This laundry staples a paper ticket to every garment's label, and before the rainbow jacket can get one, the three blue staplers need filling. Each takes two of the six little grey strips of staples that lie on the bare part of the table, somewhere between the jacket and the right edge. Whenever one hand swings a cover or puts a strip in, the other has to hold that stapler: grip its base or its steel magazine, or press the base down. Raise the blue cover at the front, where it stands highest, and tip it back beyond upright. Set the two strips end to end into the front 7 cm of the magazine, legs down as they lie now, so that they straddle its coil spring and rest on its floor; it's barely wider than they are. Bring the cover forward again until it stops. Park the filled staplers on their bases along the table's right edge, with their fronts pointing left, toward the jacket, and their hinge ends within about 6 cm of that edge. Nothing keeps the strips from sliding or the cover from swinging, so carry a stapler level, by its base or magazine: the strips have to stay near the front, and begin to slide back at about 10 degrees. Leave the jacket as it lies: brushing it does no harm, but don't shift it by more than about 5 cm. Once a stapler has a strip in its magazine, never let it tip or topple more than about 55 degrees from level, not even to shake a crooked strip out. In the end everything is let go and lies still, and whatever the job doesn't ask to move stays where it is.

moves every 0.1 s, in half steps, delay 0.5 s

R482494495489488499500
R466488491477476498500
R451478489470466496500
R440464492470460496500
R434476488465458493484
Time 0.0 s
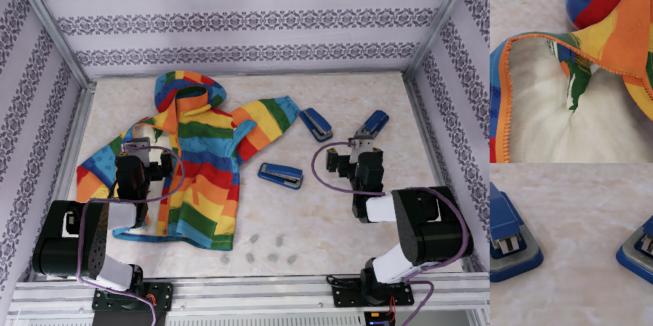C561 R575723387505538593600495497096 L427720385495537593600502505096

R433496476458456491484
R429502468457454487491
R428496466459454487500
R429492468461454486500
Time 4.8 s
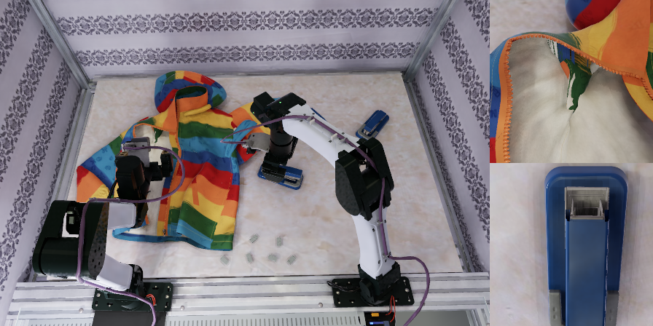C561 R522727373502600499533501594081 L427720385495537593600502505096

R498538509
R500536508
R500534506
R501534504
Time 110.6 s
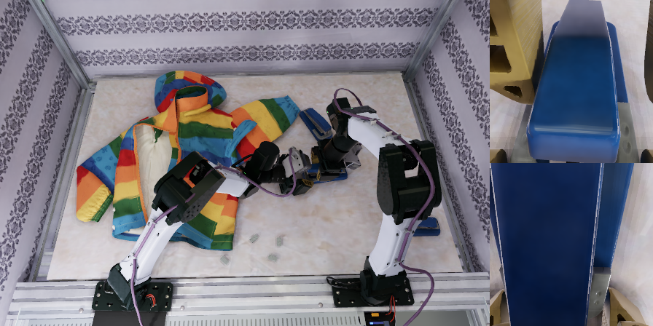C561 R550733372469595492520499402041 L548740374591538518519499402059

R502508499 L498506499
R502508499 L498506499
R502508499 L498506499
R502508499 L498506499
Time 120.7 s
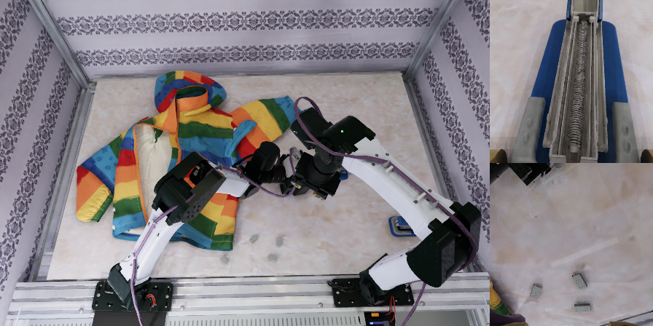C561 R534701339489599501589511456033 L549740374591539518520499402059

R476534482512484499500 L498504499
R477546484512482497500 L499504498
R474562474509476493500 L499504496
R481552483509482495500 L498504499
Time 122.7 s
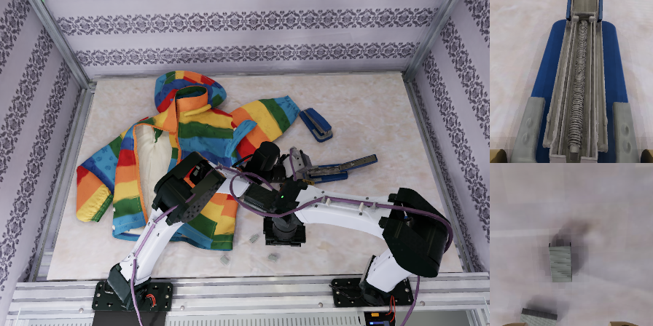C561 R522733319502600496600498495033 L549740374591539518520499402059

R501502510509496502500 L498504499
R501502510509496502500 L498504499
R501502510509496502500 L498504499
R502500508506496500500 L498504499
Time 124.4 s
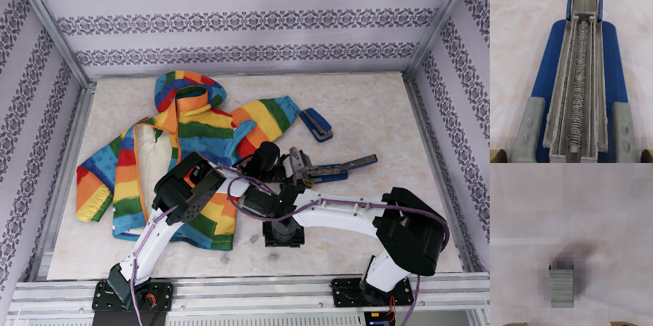C561 R522736320502600500600498498033 L549740374591539518520499402059

R498514501 L499504496
R496520501498502501500 L499504496
R496522501 L499504496
R496520501 L498504499
R498522501 L498504499
R498526501 L498504499
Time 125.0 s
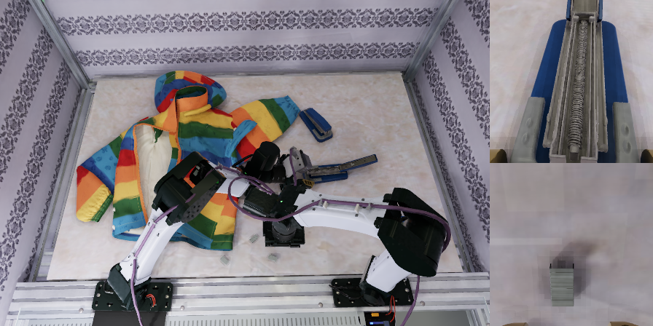C561 R522736320502600500600498498033 L549740374591539518520499402059

R500526500 L498504499
R500528500 L498504499
R499532498497502497500 L497504497
R501532498496502495500 L499504496
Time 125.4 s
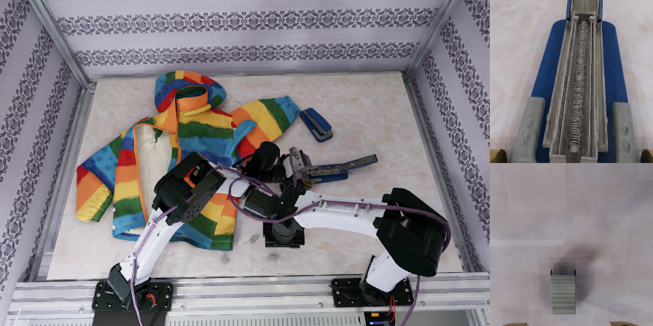C561 R521737320501600501600499498033 L549740374591539518520499402059

R501526498496502495500 L499504496
R500520500496502495500 L498504499
R500518500496502495500 L498504499
R501518498496502495500 L498504499
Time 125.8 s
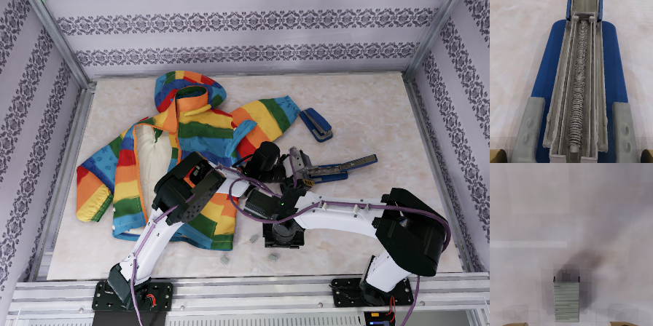C561 R521738320500600501600500498033 L549740374591539518520499402059

R501518498496502495500 L499504496
R502514499 L499504496
R500508500 L499504496
L498504499
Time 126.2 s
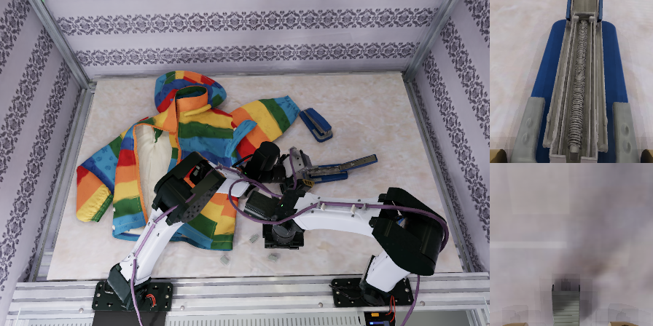C561 R521740320500600501600500498033 L549740374591539518520499402059

L498504499
R500502500498502501467 L498504499
R500502500498502501467 L499504498
R501504498498502499487 L498504499
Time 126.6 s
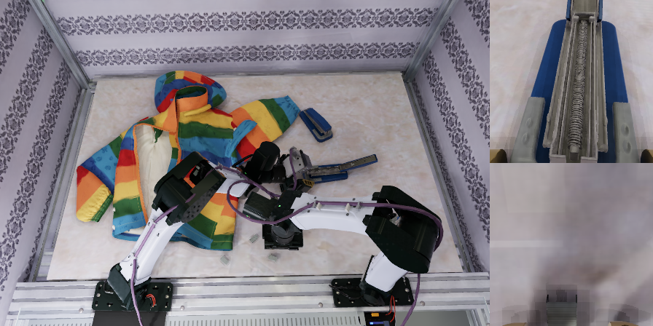C561 R521741320502600500600498498033 L549740374591539518520499402059

R501504498498502499491 L498504499
R501504498498502499491 L498504499
R501504498498502499491 L499504496
L499504496
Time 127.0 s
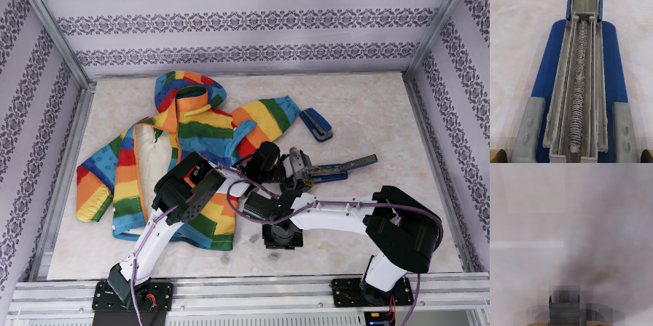C561 R521741320501600501600499497010 L549740374591539518520499402059

L499504496
R502480499 L498504499
R504456501498506499491 L498504499
R517448510494520500491 L498504499
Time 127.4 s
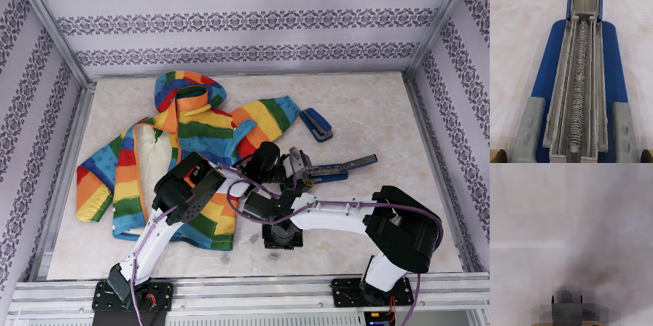C561 R521741320501600501600499497010 L549740374591539518520499402059

R528444517490536501491 L499504496
R540444524488546503491 L499504496
R543442525487552506491 L499504498
R541442526486552508491 L498504499
R541442528484550511491 L498504499
R545442533485550513491 L498504499
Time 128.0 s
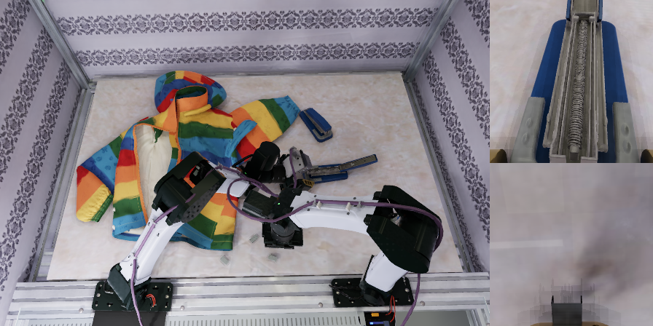C561 R523739322503600499599497490010 L549740374591539518520499402059

R547442534485550515491 L499504496
R549440540486548516491 L499504496
R547440543486548516491 L498504499
R547440547488544518491 L498504499
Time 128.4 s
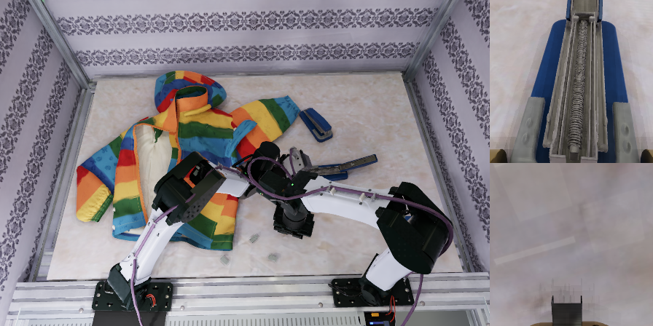C561 R531735328502600493593496463010 L549740374591539518520499402059

R547444549488542518491 L498504499
R534454532489530513490 L499504496
R530460533489526513490 L499504498
R530466539487528512491 L499504498
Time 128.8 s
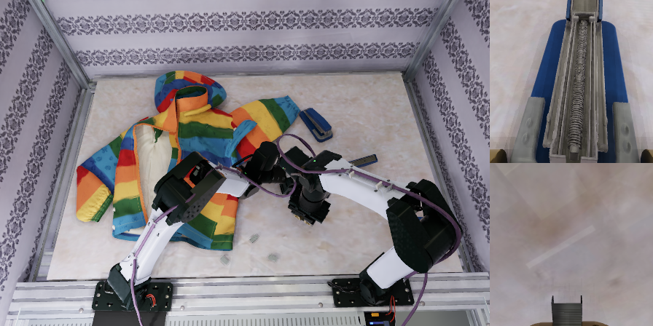C561 R540731337494599488578497438011 L549740374591539518520499402059

R526468538487524512490 L498504499
R527468551487530514490 L498504499
R522468554488532516490 L498504499
R515472546487528514490 L499504496
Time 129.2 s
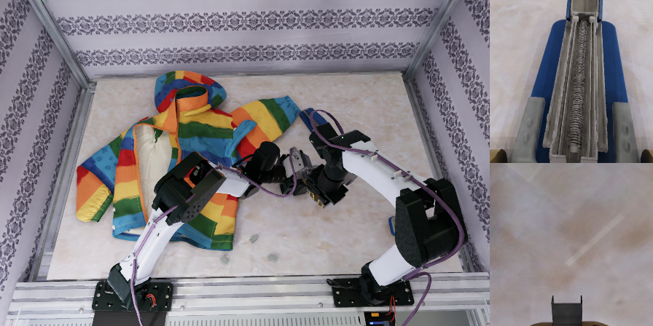C561 R548726347486598489563500422011 L549740374591539518520499402059

R505478553488534516490 L499504496
R492482552488536518490 L499504496
R487482541490532517490 L498504499
R481488537492532517490 L498504499
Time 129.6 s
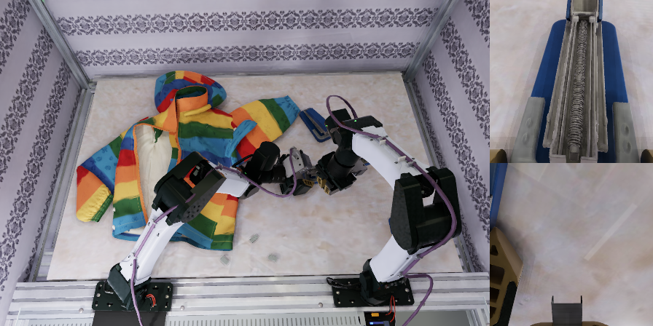C561 R554724357480597488549499413011 L549740374591539518520499402059

R475488536495530518490 L498504499
R470490542497530520490 L498504499
R473492543501526518490 L499504496
R476494534502520514490 L499504496
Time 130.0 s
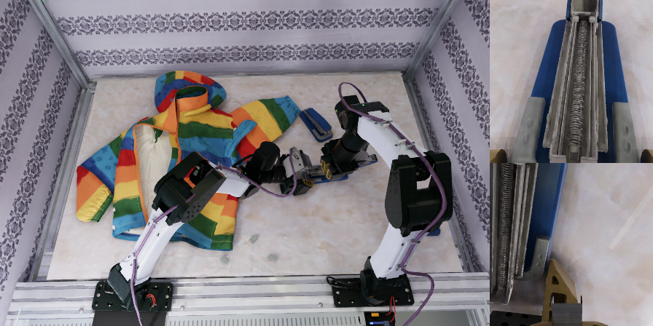C561 R556724367474596489534498406011 L549740374591539518520499402059

R480496526503514512490 L499504496
R483498521503508512490 L498504499
R482500516503506510490 L498504499
R482504511503504510490 L498504499
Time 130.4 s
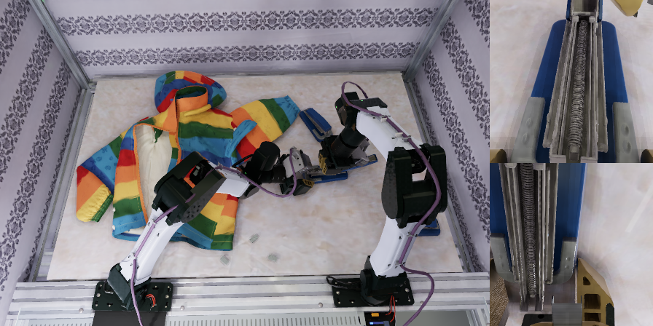C561 R553726370468594489522496403011 L549740374591539518520499402059

R483508507500504508490 L498504499
R486508502498502509490 L498504499
R487506498498502509490 L498504499
R488502495496500509490 L499504496
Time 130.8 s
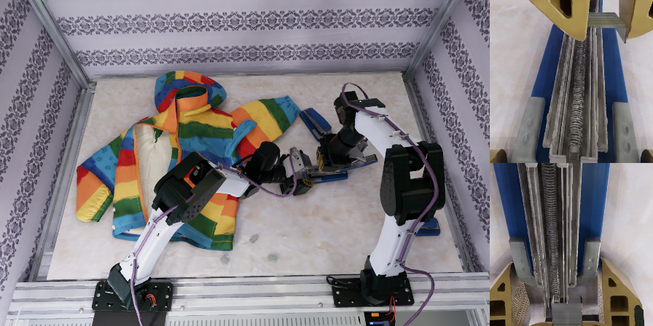C561 R552727373466594492517497401011 L549740374591539518520499402059

R488498495498500507490 L499504496
R488496495498500507490 L499504498
R490496494498500507490 L498504499
R490496494498500507490 L498504499
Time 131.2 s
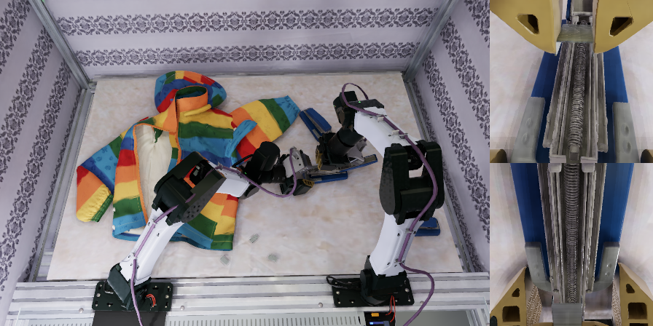C561 R552728375465594494515499401011 L549740374591539518520499402059

R493496496 L498504499
R497498497 L499504498
L499504496
L499504496
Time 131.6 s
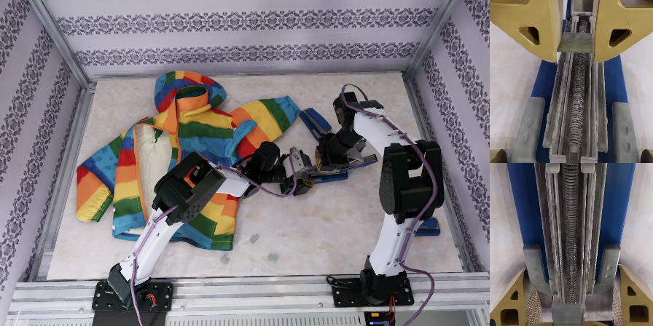C561 R551729375464593494515499401011 L549740374591539518520499402059

L498504499
L498504499
L498504499
L499504498
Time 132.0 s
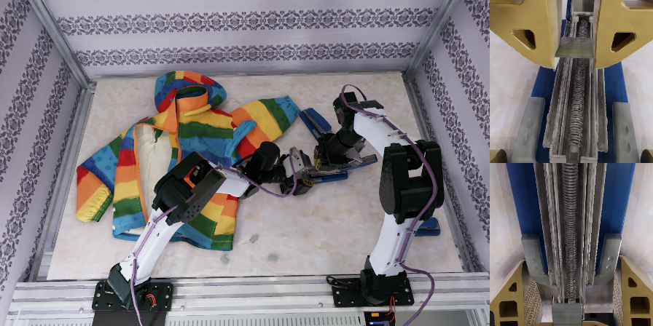C561 R550728374462592493515499401011 L549740374591539518520499402059

L498504499
R497502497 L498504499
R493506496 L499504498
R488508495 L499504496
R485508498 L499504496
R486508502 L498504499
R489508505 L498504499
R493508506 L498504499
R494510508 L499504496
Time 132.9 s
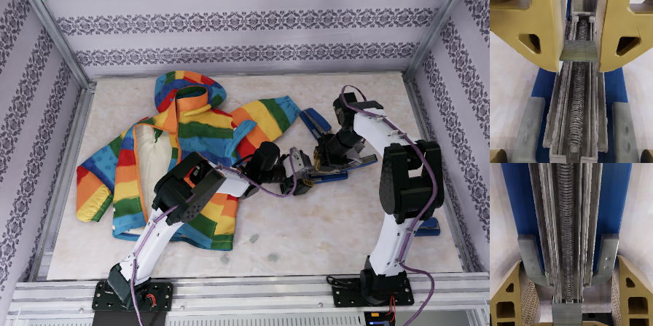C561 R550729373462592492514498401011 L549740374591539518520499402059

R494510508 L499504498
R494510508 L499504498
R494512508 L498504499
R494512508 L498504499
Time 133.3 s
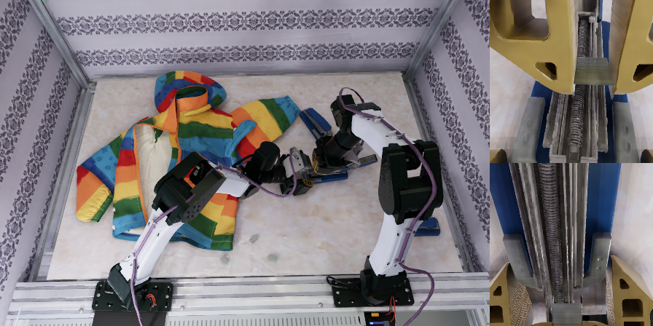C561 R549730373462592491515497401011 L549740374591539518520499402059

R494510508 L498504499
R494506508 L498504499
R492504509 L499504496
R494504508 L499504496
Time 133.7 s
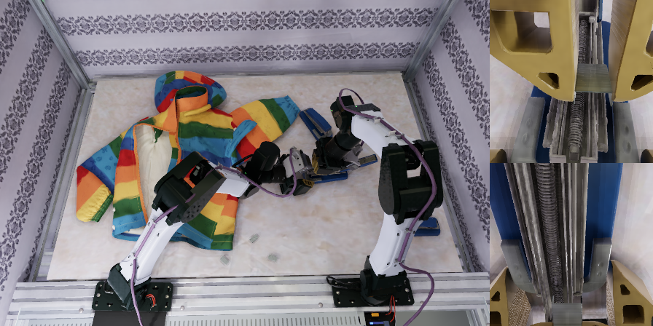C561 R549731373462592492515497401011 L549740374591539518520499402059

R493504506 L499504498
R497502503 L498504499
R497502505 L498504499
R499500504 L498504499
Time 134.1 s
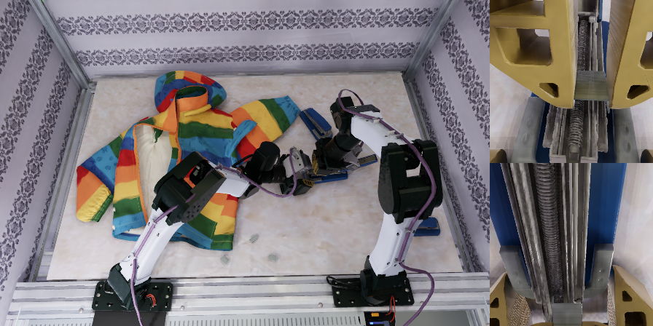C561 R549731373462592492515497401011 L549740374591539518520499402059

R499500504 L499504498
R499500504 L499504496
L499504496
L498504499
